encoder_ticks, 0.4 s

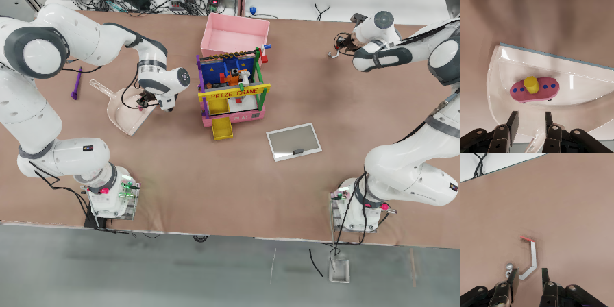R joints -27 40 25 -106 -52 164 54, 733 -528 77, 43 -1 -90, -25 -96 -11, 29. L joints 10 21 -43 -140 63 111 19, 390 459 77, 13 72 -68, -99 17 0, 32. Camera -207 10 1090, 32 1 -95, 5 -100 1
1741,2507,2333,847,1457,3919,2666,29,2163,2284,1555,451,2761,3306,2265,32

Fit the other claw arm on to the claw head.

1745,2534,2329,881,1451,3923,2643,28,2163,2284,1555,451,2761,3306,2265,33
